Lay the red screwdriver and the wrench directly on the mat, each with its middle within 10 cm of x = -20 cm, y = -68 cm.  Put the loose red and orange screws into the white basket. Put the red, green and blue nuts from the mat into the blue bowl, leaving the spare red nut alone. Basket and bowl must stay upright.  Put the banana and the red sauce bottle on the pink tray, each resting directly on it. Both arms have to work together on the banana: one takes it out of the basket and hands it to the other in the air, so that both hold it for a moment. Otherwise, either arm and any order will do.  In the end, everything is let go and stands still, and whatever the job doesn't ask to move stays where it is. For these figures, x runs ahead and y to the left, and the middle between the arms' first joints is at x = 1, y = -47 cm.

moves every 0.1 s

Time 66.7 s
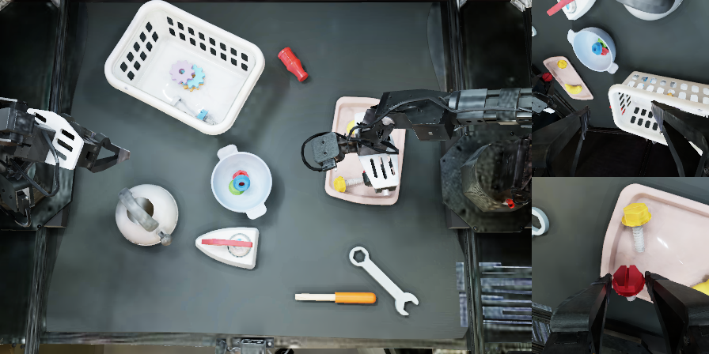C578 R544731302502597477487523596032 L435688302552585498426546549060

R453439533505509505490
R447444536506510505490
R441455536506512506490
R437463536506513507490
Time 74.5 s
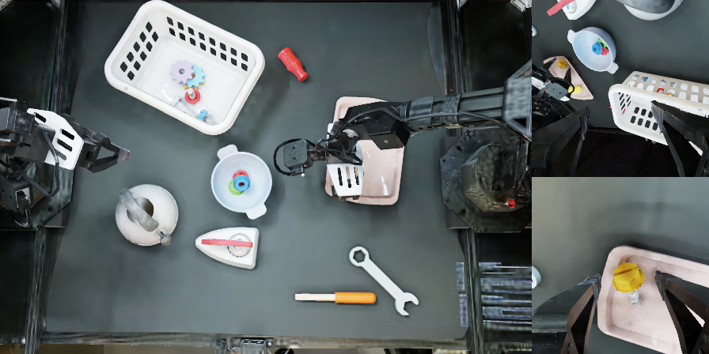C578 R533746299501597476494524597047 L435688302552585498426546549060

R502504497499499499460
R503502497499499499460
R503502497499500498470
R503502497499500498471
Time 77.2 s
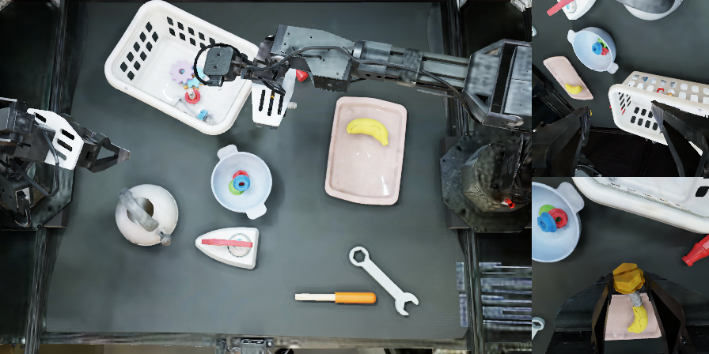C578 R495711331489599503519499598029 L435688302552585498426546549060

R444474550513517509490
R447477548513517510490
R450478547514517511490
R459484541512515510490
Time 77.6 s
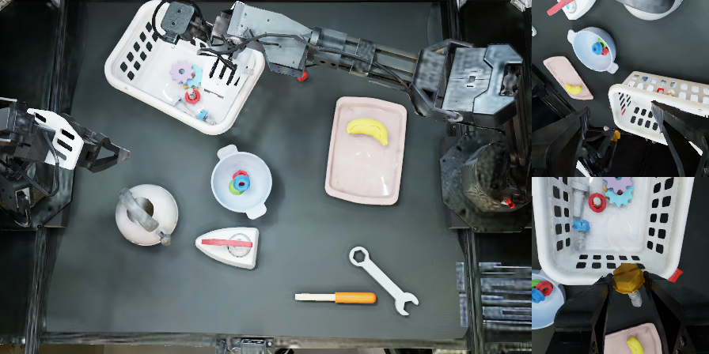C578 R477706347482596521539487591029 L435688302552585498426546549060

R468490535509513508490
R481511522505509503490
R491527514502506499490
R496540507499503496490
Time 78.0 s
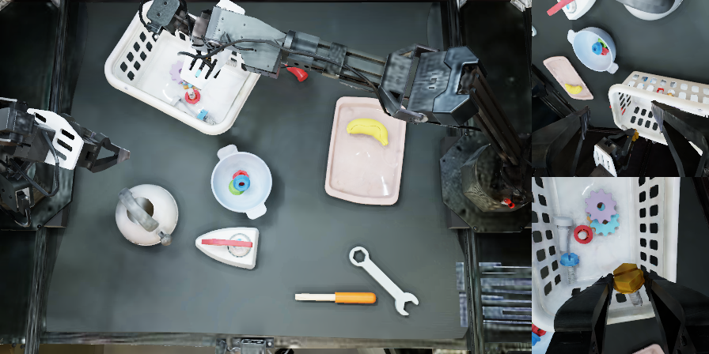C578 R470714353484595528547483586029 L435688302552585498426546549060

R498543504499501496490
R497543504498501496490
R497540504498501497490
R497533504499501497490
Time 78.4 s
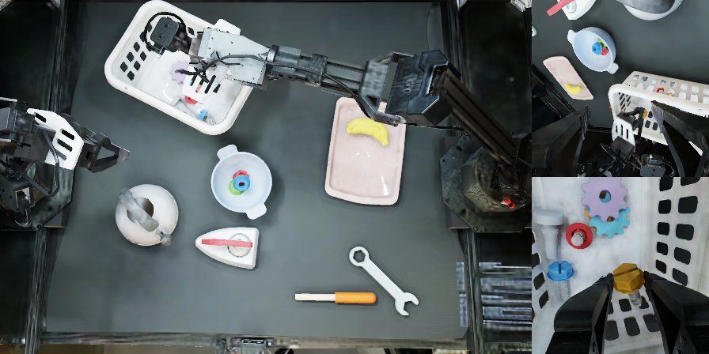C578 R470733353491596525546482587029 L435688302552585498426546549060

R497524505499501499490
R496513504500502500490
R496504505
R496496504501501502514
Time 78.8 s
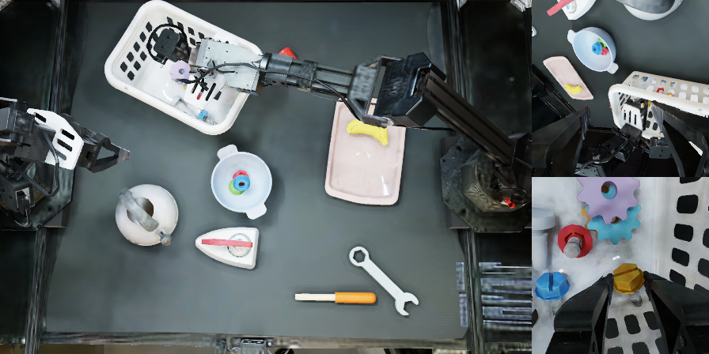C578 R470741353494597524546481587029 L435688302552585498426546549060

R496492503501501502514
R497489503501501502511
R497488504
R496487504
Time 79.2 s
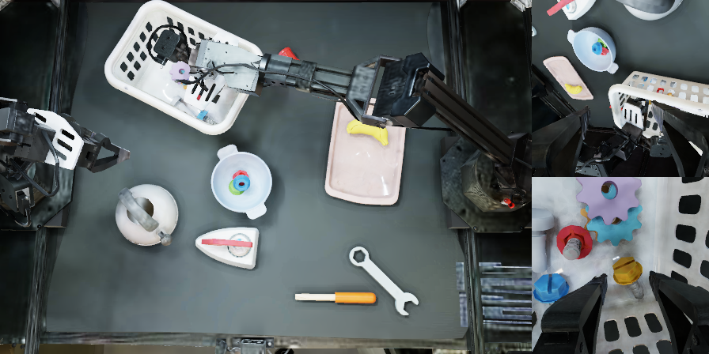C578 R470742353495597524546481587041 L435688302552585498426546549060

R497489504
R496487503
R497488503
R497488504
R497488504
R496488503
R497488504
R497488503
R497488503
R497488503
R497488504
R497488503
R497489504
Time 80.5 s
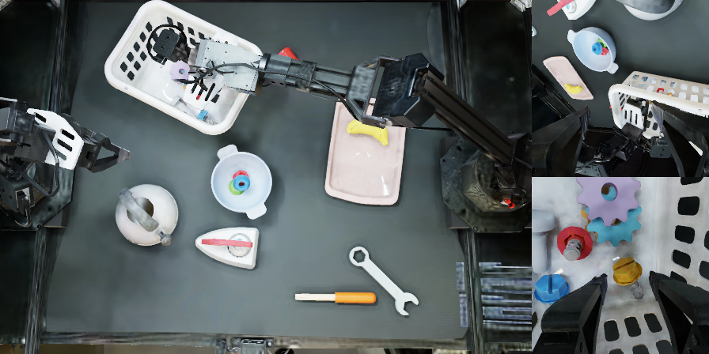C578 R470742353494597524546481587041 L435688302552585498426546549060

R498489504
R498489504
R497477499501500503500
R495465494501499504500
R496447490501499505500
R496431487501499506500
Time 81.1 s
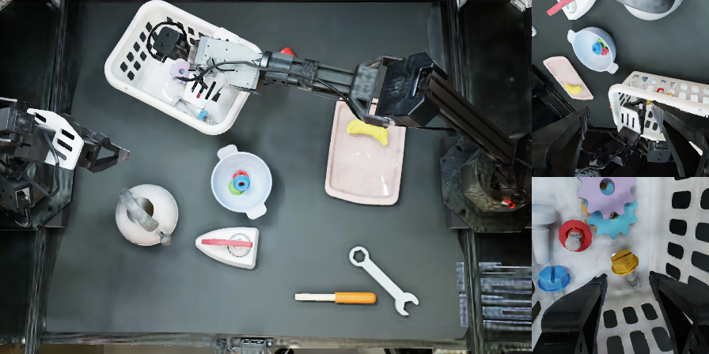C578 R471736352495597524546481587041 L435688302552585498426546549060

R498421485501499506500
R502419486500500505500
R515428498496503504510
R527436510493506504510
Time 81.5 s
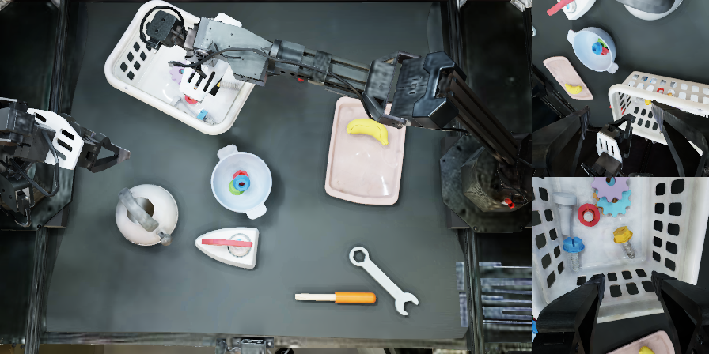C578 R473717348494598520547485587048 L435688302552585498426546549060

R541454529488511505506
R552469540484514506500
R561485543481518508500
R564492538481520509500
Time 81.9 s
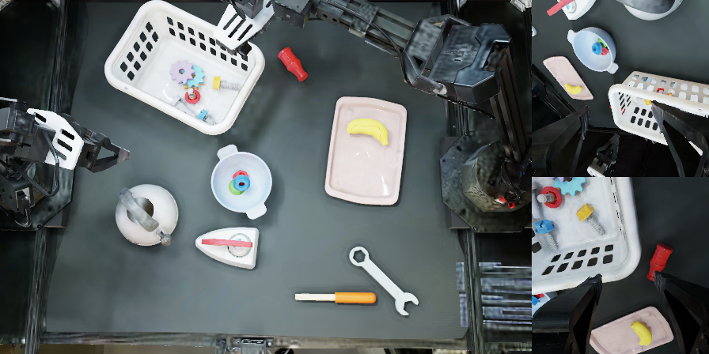C578 R492711361492600501563504578051 L435688302552585498426546549060

R559498527482520511500
R553501518484519511500
R538513510489515510500
R526526504493511508500
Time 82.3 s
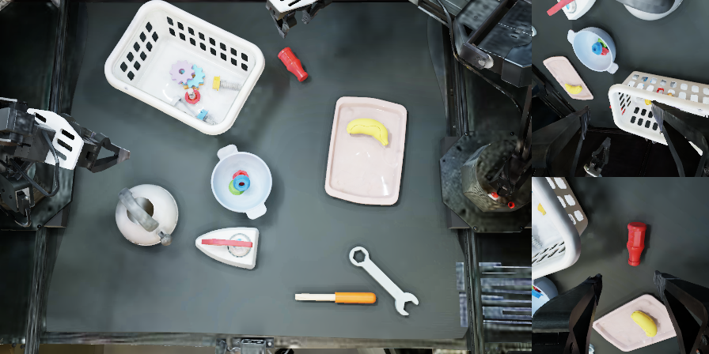C578 R510717369481597487577524559051 L435688302552585498426546549060

R512538499496505504500
R503546495497501501500
R500536495
R500527496
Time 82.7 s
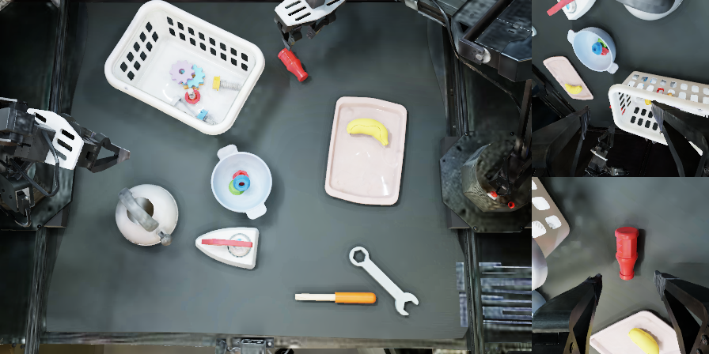C578 R512730369478596485578527557051 L435688302552585498426546549060

R500513497
R500507497
R499503496
R500502496
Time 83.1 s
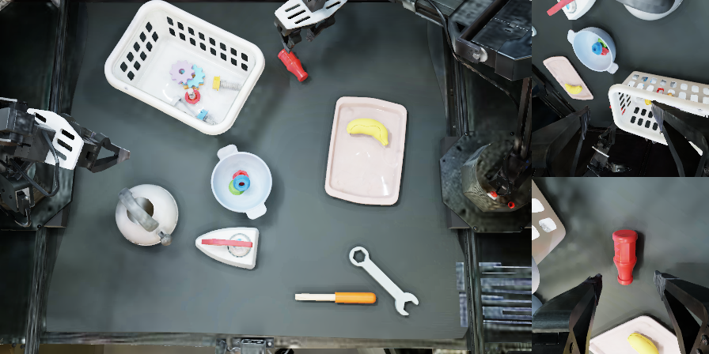C578 R512733369478596484578527556051 L435688302552585498426546549060

R500501497
R500501497
R500501497
R500501497
R500501497
R499500497
R500501496
R499501496
R500501497
R500500497
R499501496
R500501498
R499501497
R500501497
R500501498
R497509496499501500500
R495517494
R493531490499502500500
R491542489
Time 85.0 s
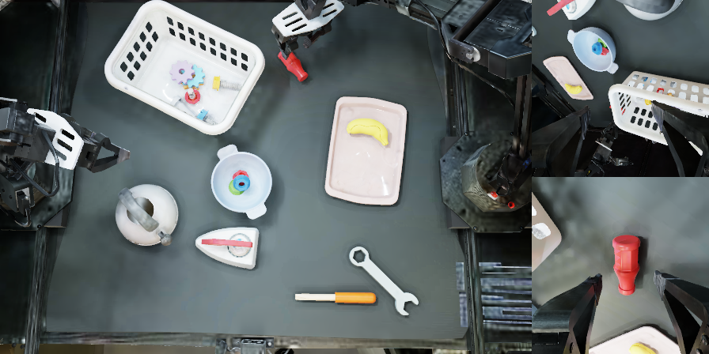C578 R510740367478596485579527556051 L435688302552585498426546549060

R493534491
R496521494
R498507497500501500460
R500503497499501500460
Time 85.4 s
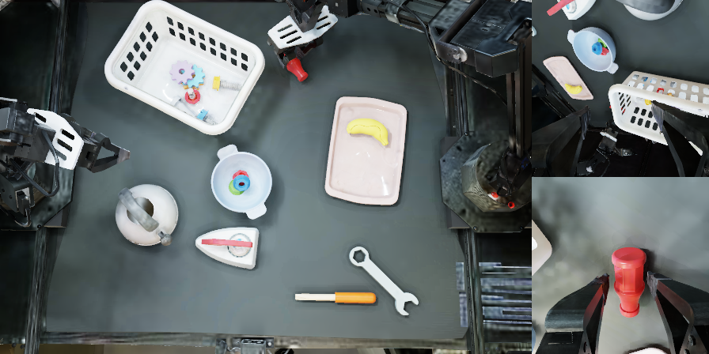C578 R508746366478596485579527555034 L435688302552585498426546549060

R500502498499501500462
R500501498499501500469
R500502497499500499469
R501502497499500499469
hold
R501502498
R501502498
R501502499
hold
R500502498
hold
R500502498
R501502498
R500501498
hold
R500501498
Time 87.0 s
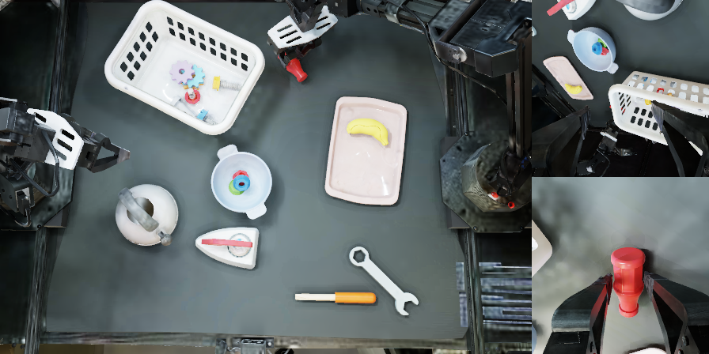C578 R508746366478596484579527554031 L435688302552585498426546549060

R501502498
R500501498
hold
R500501498
R503490494501498501490
R506479490502495501490
R515465474502489501490
R521454462502484502490
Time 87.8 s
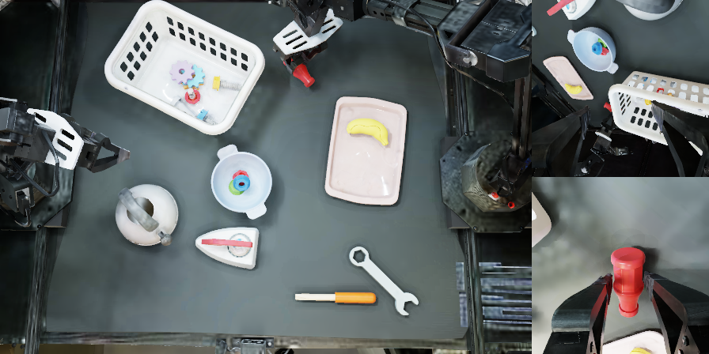C578 R512742360481596482575526560031 L435688302552585498426546549060

R528460448502479503490
R533471440502477503490
R535484433501475502490
R535491432500475501490
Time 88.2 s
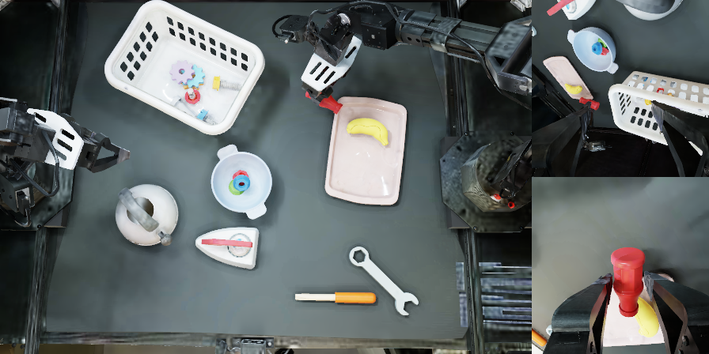C578 R524735338486596477554527580031 L435688302552585498426546549060

R536495432500475501490
R537497433500476501490
R536508438500477501490
R534519443500478501490
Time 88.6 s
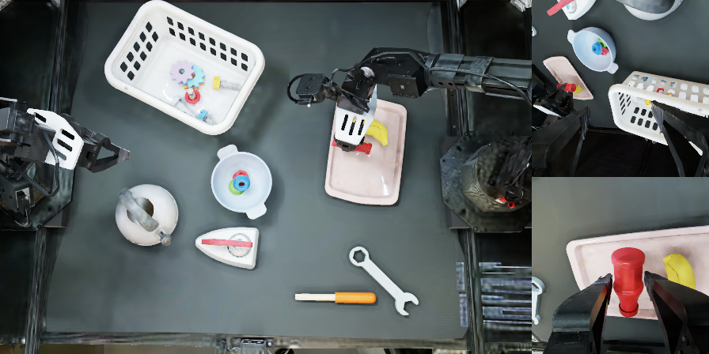C578 R537736315494596474528527592031 L435688302552585498426546549060

R528527458500484501490
R522530471500489500490
R512523486500495500490
R507517494
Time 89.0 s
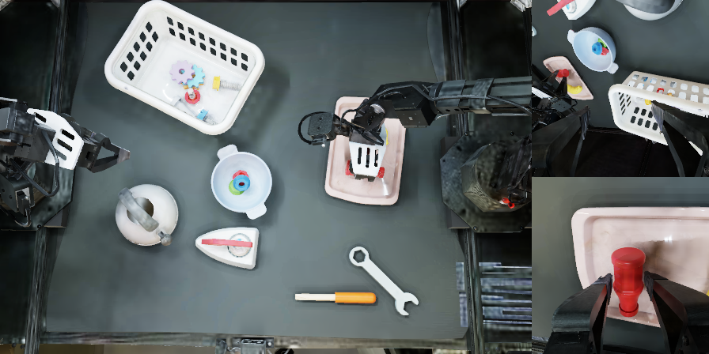C578 R543744306497596473515527595031 L435688302552585498426546549060

R503509498500500500518
R503505499500500500518
R503503499499500499515
R503502499
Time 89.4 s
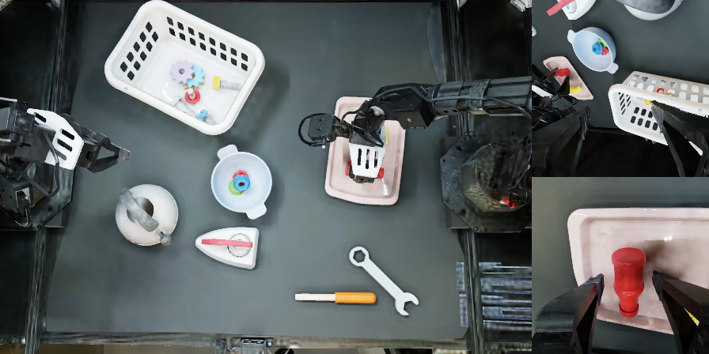C578 R543746306497596473515527595048 L435688302552585498426546549060

R502502499
R502501499
R502502499
R501501500
R502502499
R501501499
R502501500
hold
R497489503500501502500
R493476506
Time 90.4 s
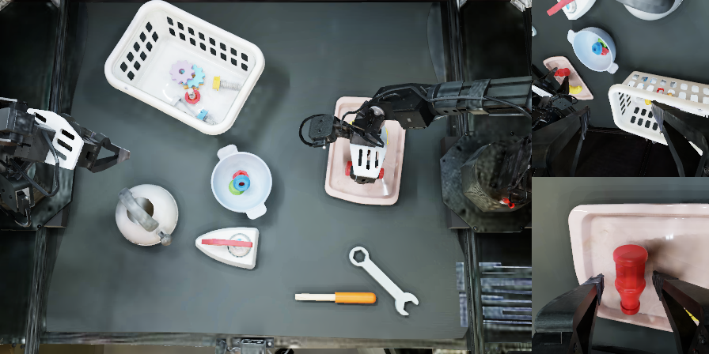C578 R543745306498596473515527595048 L435688302552585498426546549060

R492456507501501503513
R493442507501501503513
R496441502501500503507
R499446498
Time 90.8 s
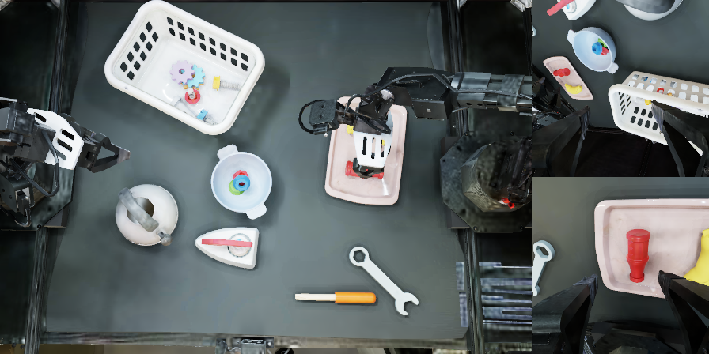C578 R542727306497596473515527595060 L435688302552585498426546549060

R500461498
R500473499
R499485500
R497491500
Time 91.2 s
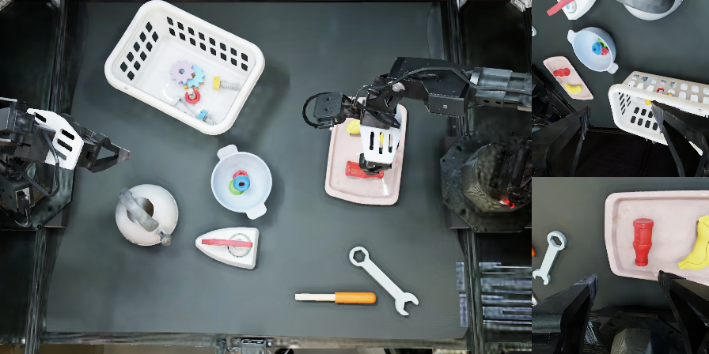C578 R543720306497596473515527595060 L435688302552585498426546549060

R497495500
R496496501
R497496501
R497496501
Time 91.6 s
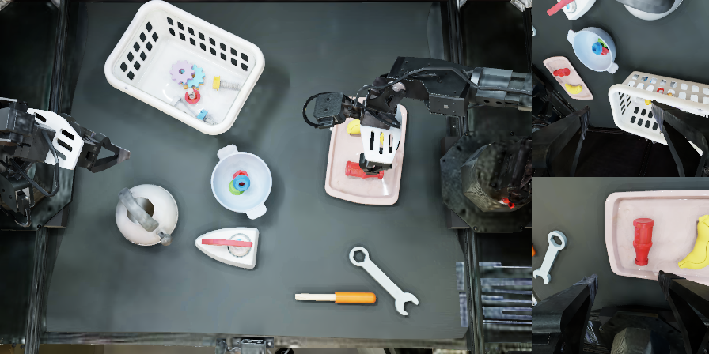C578 R543719306497596473515527595060 L435688302552585498426546549060

R497496501
R496496501
R497497501
R497497501
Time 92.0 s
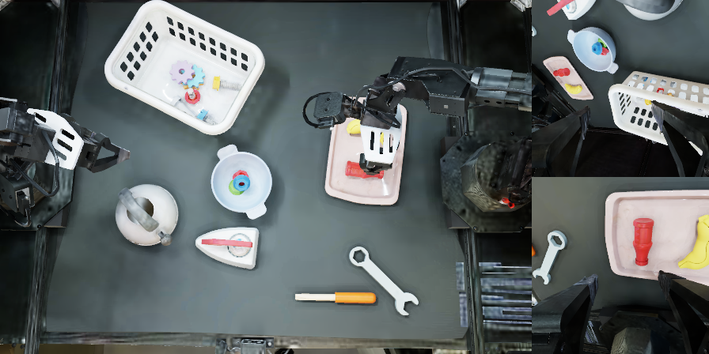C578 R543719306497596473515527595060 L435688302552585498426546549060

R497497501
R496496501
R497497501
R497497501
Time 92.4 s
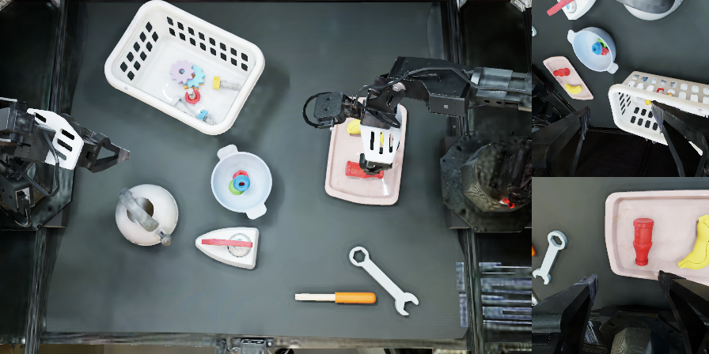C578 R543719306497596473515527595060 L435688302552585498426546549060

R496496501
R497497501
R497497501
R497496501
R497497501
R497497501
R496497501
R497497501
R497497501
done
